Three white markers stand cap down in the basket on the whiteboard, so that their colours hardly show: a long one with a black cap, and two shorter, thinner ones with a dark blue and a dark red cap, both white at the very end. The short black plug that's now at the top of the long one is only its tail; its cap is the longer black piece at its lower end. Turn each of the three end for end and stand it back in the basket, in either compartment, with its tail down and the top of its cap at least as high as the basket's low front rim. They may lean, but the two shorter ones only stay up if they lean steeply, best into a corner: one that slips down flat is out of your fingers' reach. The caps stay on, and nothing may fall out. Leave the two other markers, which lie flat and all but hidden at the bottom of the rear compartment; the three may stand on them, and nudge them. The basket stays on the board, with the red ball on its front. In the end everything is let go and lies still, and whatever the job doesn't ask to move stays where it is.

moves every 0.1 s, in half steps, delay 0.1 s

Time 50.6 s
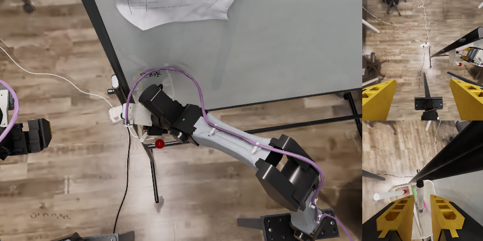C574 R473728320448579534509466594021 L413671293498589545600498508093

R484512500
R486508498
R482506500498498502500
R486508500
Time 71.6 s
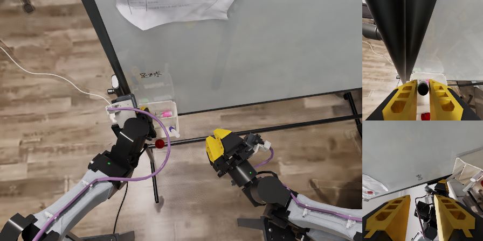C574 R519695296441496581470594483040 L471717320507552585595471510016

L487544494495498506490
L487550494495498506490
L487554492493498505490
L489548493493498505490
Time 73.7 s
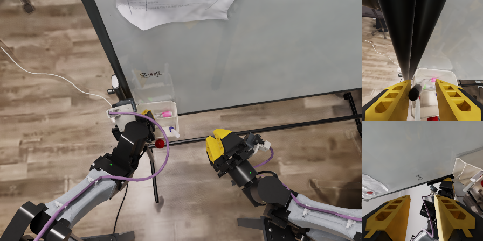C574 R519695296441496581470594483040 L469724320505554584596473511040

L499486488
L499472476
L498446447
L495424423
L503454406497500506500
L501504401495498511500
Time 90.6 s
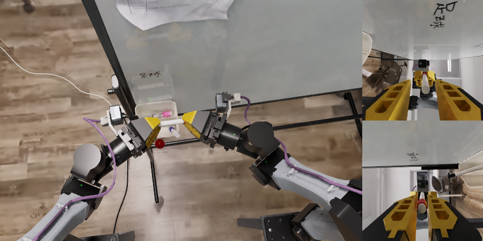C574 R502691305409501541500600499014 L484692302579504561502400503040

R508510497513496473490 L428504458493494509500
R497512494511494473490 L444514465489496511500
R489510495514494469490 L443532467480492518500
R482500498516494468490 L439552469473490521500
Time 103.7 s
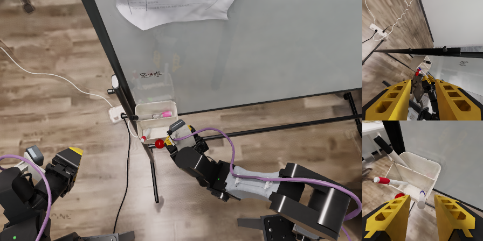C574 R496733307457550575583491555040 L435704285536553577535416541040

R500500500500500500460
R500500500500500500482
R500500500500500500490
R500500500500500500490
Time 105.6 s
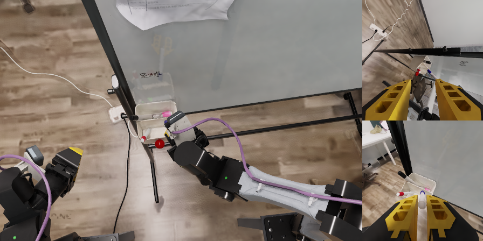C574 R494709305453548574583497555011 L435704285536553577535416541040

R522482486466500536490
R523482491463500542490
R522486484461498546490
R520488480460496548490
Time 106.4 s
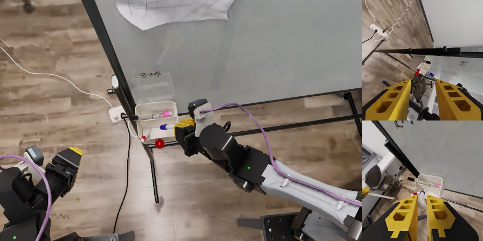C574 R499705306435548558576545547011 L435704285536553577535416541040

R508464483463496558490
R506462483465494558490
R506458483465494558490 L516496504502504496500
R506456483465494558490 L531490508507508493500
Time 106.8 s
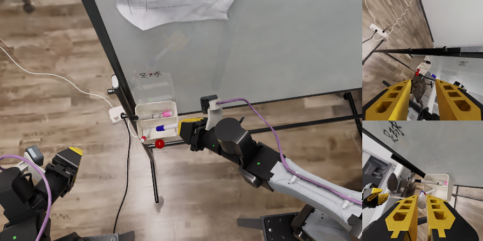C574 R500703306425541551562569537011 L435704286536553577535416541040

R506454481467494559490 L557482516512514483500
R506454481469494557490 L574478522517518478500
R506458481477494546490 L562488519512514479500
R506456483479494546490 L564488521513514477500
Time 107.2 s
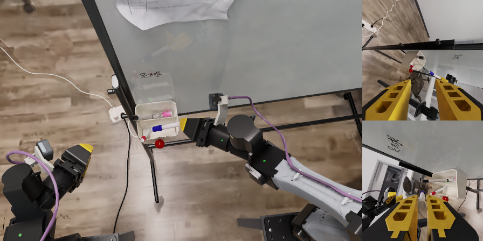C574 R501701306417531546545586524011 L446700288549544575533411532040

R508458483477494546490 L566482526517514476500
R510466483479496540490 L562486523515514478500
R510468485477496540490 L564484525515514476500
R510470485475494541490 L567476528519514474500
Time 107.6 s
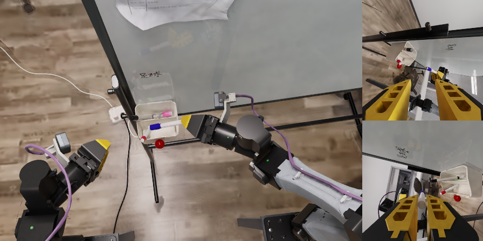C574 R501696306412520544529594516011 L456698291560534572525406523040

R510476487478496538490 L562478525517512478500
R509482489478496536490 L562476525519512476500
R508488487478494532490 L555472526521508478500
R509490489481494528490 L554472524521508478500
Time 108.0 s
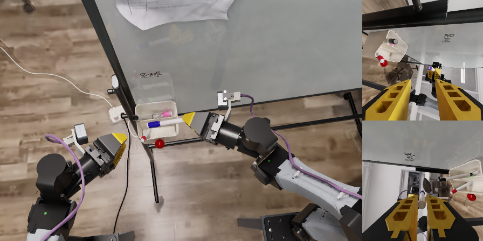C574 R502693306410509542513599507011 L468696294572523565517403516040

R509492489486496521490 L534476518518502484500
R508494487488496517490 L524478515516500486500
R508498487490496513490 L521484512514500487500
R508504487491496511490 L525492511510502487500
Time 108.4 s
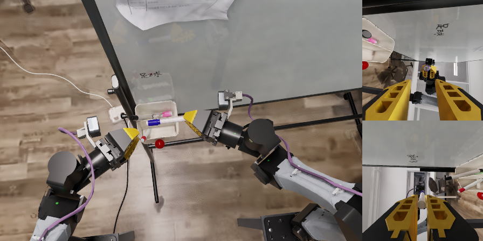C574 R502691306409503541504600503011 L475692296577513562510401508040

R509508489489496507490 L521496510507500489500
R509508489491498507490 L517494506507500491500
R509508489491498505490 L509496505507498493500
R507510489494498503490 L509498505507498493500
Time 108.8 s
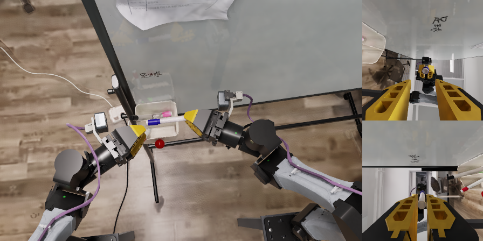C574 R502691306409501541501600500011 L478691298580508560506400505040

R505508491494498501490 L509500505505498494500
R505502494 L514502504505498494500
R502498496 L510500503505498494500
R502496498 L504502504502496496500
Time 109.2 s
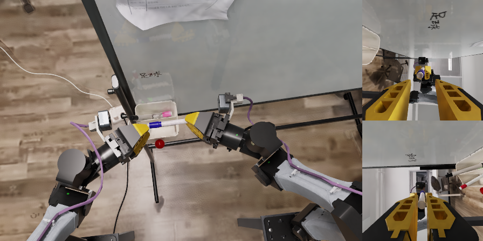C574 R503692305408502540501600497011 L481690298581505558504400503040

R502494498 L500502504502494496500
R502494498 L498502502502494498500
R502494498 L498506502500494498500
R502494498 L496508502498494498500
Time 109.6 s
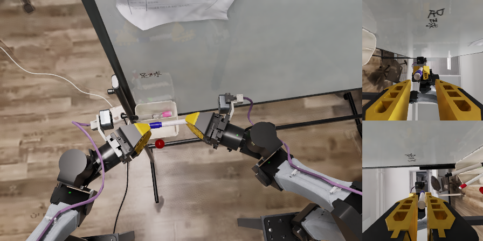C574 R503693305408502540501600497011 L481690298581503558503400502040

R500494500 L496508502498494500500
R500494500 L496510502
R500496500 L498512502
R500496500 L498508500
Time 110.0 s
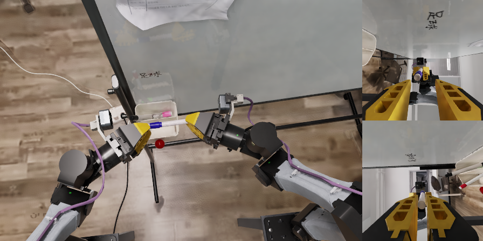C574 R503692305408502540501600497011 L481690299580503560502400502040

L500504500
hold
hold
hold
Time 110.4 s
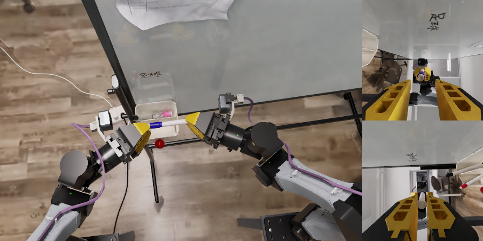C574 R503692305408502540501600497011 L480691299580503560502400502040

L509502505
L519504510500500498500
L522504515
L518494516
L512484515506496497500
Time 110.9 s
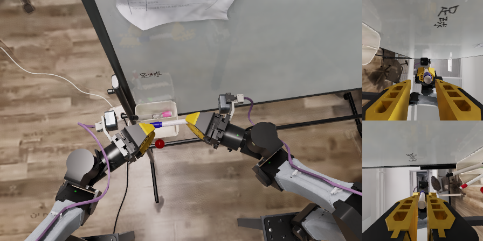C574 R503692305408502540501600497011 L484694299580506559503400506040

L512476517509496495500
L514476518509498495500
L516476520509498495500
L514476520506498497500
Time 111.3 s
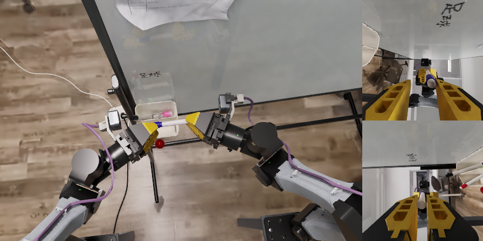C574 R503692305408502540501600497011 L485695300580505560502400505040

L510474517506498497500
L507476513
L505476513
L505474513
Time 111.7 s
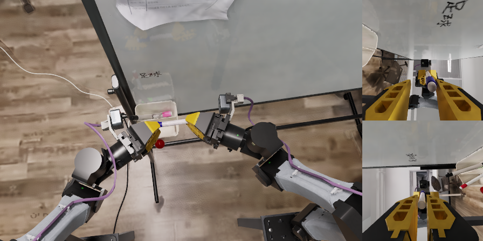C574 R503692305408502540501600497011 L486695301579504561502400504040

L505476513
L503478510
L501486506
L500494502
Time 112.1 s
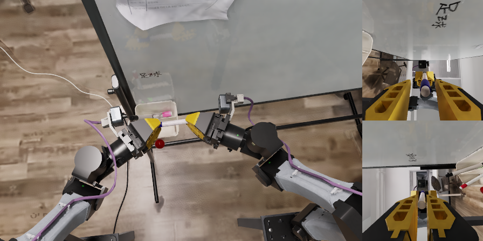C574 R503692305408502540501600497011 L487692303579502561501400502040

hold
hold
hold
L500498500500500500460
L500498500500500500460
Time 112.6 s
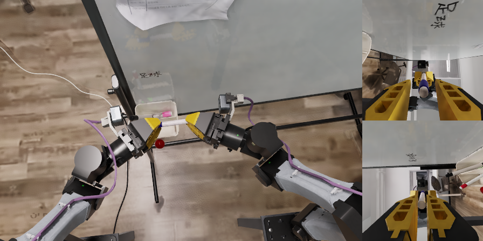C574 R503692305408502540501600497011 L487692303579502561501400502017

L500498500500500500484
L500500500500500500487
L500500500500500500487
L500500500500500500487
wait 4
R500498500502500500530
R500500500502500500530
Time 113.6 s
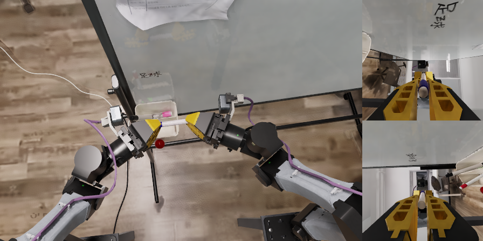C574 R503692305408502540501600497017 L487692303579502561501400502014

R500498500500500500523
hold
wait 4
R517498492 L486500498501502506490
R536500484 L472502497503502510490
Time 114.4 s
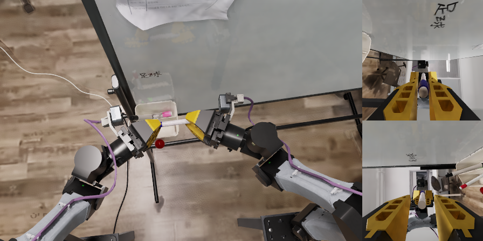C574 R503691305408501540501600498040 L487692303579502561501400502014

R563498477498502500500 L476504495506504521490
R580512469494504495500 L487506492507506529490
R570520472491502493500 L501516490505508531490
R568524471487504488500 L505524491502508534490
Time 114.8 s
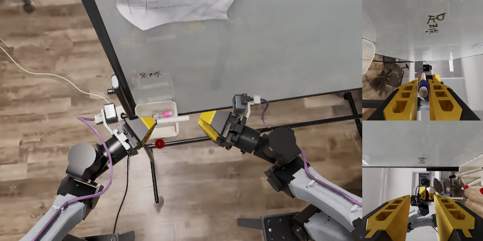C574 R515684302411495545496600504040 L484690304578506562510401497014

R569532476482506482500 L505528491502508538490
R555542480480504482500 L501524490502506532490
R556542482478506481500 L501522490504506535490
R560552485472508479500 L503526488505506541490
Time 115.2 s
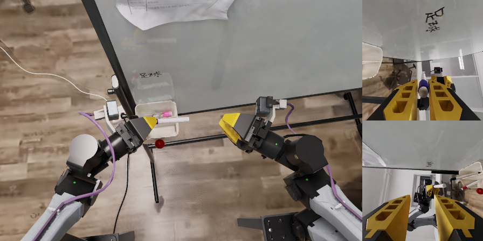C574 R525679300413495549498600506040 L484692304578515561524403494014

R566546485472510479500 L507524491507508547490
R560536483476508481500 L505522491510506553490
R538538486476502485500 L501528490510506555490
R523536491477500487500 L499534488509504559490
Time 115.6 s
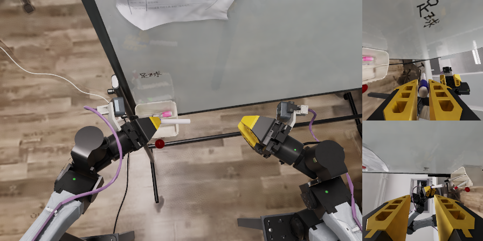C574 R536679299418503557504600501040 L486692305575528559543411487014

R507530491481496492500 L497536490507504559490
R501524492485496494500 L495534489509504561490
R497518494489494495500 L493536491509504561490
R498512496492496497500 L491540493507504561490
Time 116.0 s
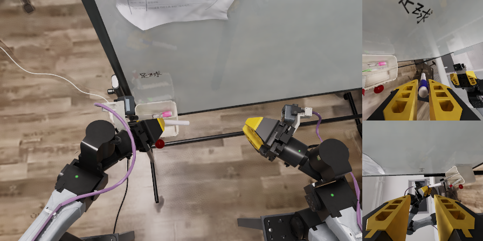C574 R537682298418508557507600495040 L488693305568541561564426479014

R498508498494496497500 L491546495505504563490
R498508498494496497500 L491548495505502563490
R498506498494498497500 L489546495505502563490
R498506500 L489544495507502563490
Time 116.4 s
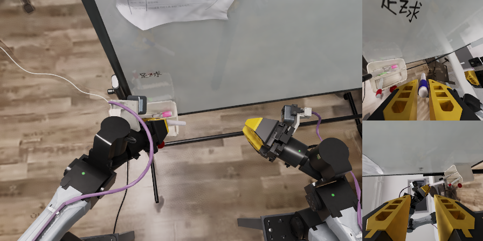C574 R537682298417509556508600494040 L489695305557553562580446473014

R500508500 L486540496507502563490
R498506500 L484538496507502563490
L482538496507502563490
L480536496507502563490
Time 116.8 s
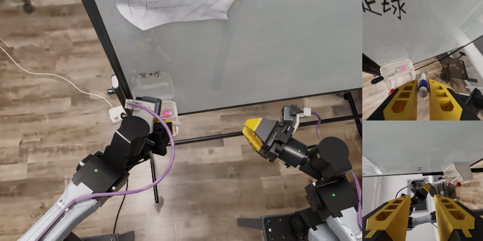C574 R537683298417511555508599493040 L491697305544562565590470468014

L480536496507502565490
L480534496509502565490
L480532498509500565490
L478532498509500565490
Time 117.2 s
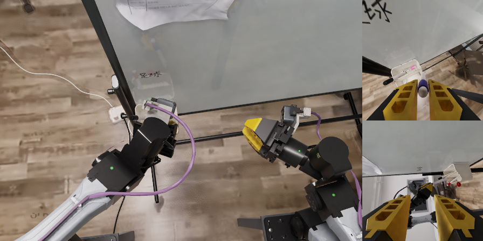C574 R537683298417511555508599493040 L492699306529567569593497464015

L478536500509500561490
L476540497507500559490
L478562498505498549490
L482578498502498536490
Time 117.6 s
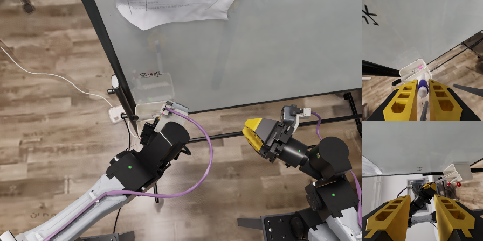C574 R537683298417511555508599493040 L492704306514568572591521463015

L486590498501498526490
L490598499500498518490
L496602500498498514490
L502594502499498508490
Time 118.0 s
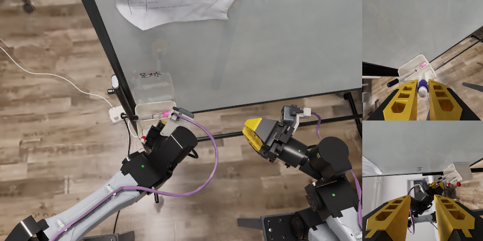C574 R537683298417511555508599493040 L493716307508569572589528463015

L500570500501498506490
L498560500501498506490
L498554500501498506490
L496558498499498508490
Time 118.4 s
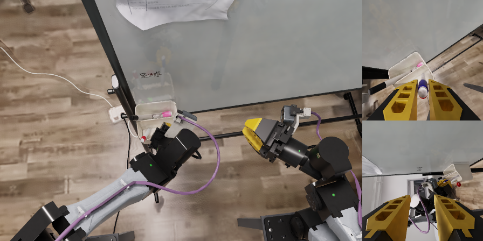C574 R537683298417511555508599493040 L495722309509567573589528463015

L493560493497498510490
L489554491497498510490
L487548490497498510490
L485546490497498510490
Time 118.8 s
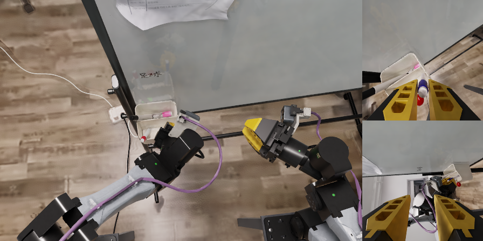C574 R537683298417511555508599493040 L497727310509567574589528463015

L485548490495498509490
L483550488495498509490
L483550488495498511490
L481544486495498509490
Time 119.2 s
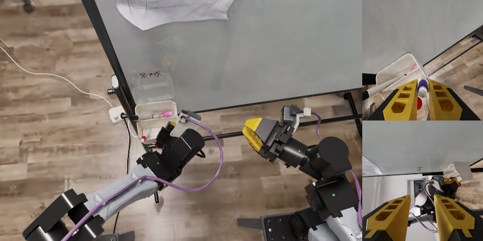C574 R537683298417511555508599493040 L498729311509567574589528464015

L481538486495498509490
L481532486495498509490
L481530486495498509490
L481530486495498509490
L481530486495498509490
L481528486497498508490
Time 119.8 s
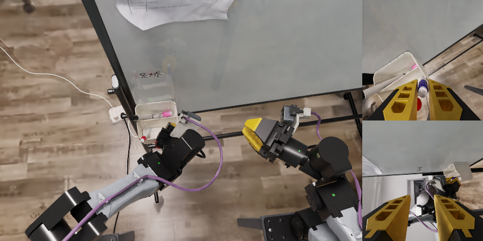C574 R537683298417511555508599493040 L497731311508568573589529464015

L485522488497498508490
L493510493
hold
hold
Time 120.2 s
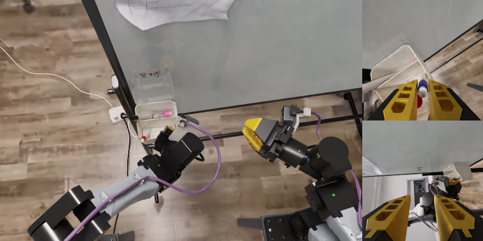C574 R537683298417511555508599493040 L496734309506569573588531464015

hold
hold
L500498500498500500527
L500500500498500500527
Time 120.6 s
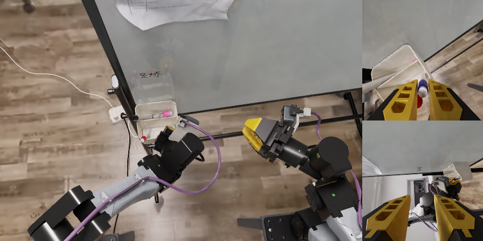C574 R537683298417511555508599493040 L495734309505568573588531464019

L500500500498500500521
hold
hold
hold
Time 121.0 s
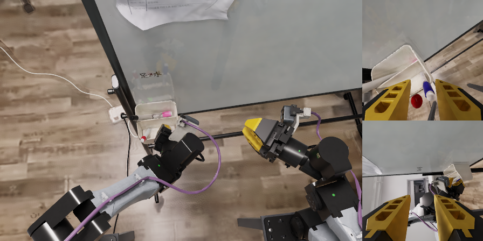C574 R537683298417511555508599493040 L495734309505569573588531464040

L499480488
L499458478
L499416456
L501374440505500494500
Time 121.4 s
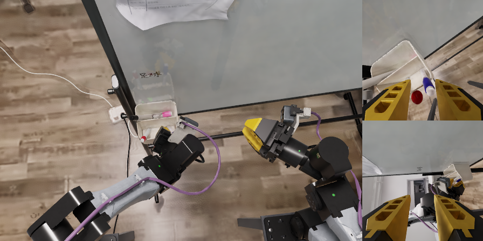C574 R537683298417511555508599493040 L494734305504571570587533462040

L499354437507500493500
L493364441507498495500
L481406454
L476440461499494506500
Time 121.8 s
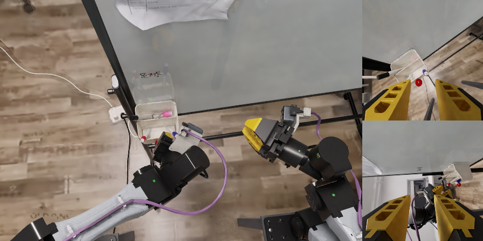C574 R537683298417511555508599493040 L497712297509568573588529462040

L476466477499494506500
L481474488
L489474495
L494470499
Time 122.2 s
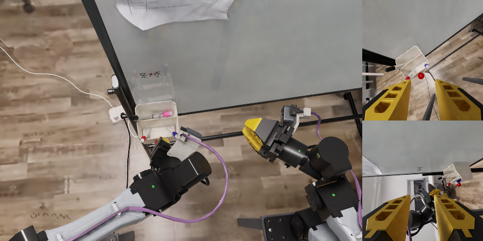C574 R537683298417511555508599493040 L495712294505571571587532462040

L498468500506498497500
L500470502505500494500
L500480502
L500494500
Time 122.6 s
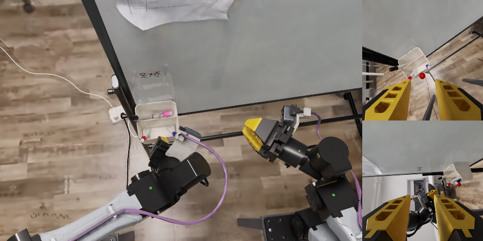C574 R537683298417511555508599493040 L495708294506569573588530464040

hold
L500504500
hold
L500504500
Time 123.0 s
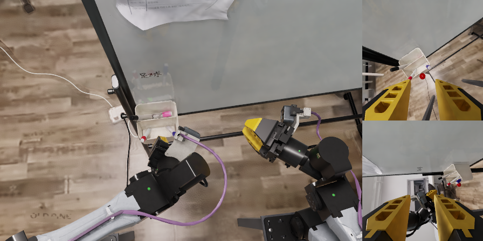C574 R537683298417511555508599493040 L494708294506568573588530464040

hold
L500504500
hold
hold
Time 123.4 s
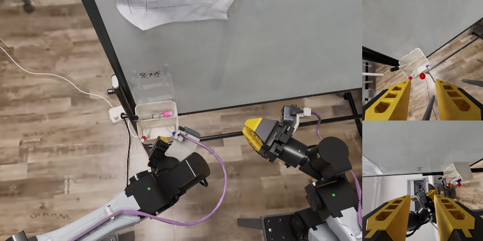C574 R537683298417511555508599493040 L494708294506568573588530464040

hold
hold
hold
hold
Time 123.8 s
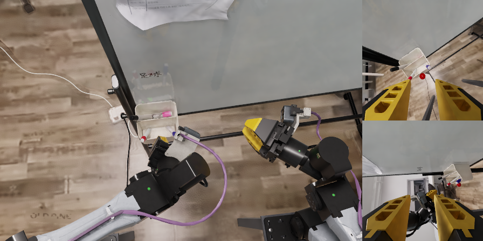C574 R537683298417511555508599493040 L494708294506568573588530464040

hold
hold
hold
hold
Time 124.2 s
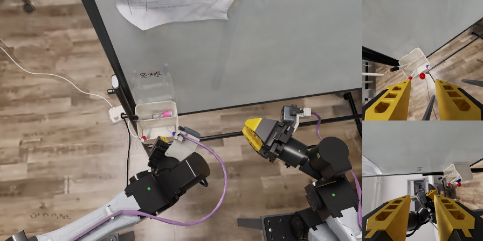C574 R537683298417511555508599493040 L494708294506568573588530464040

done
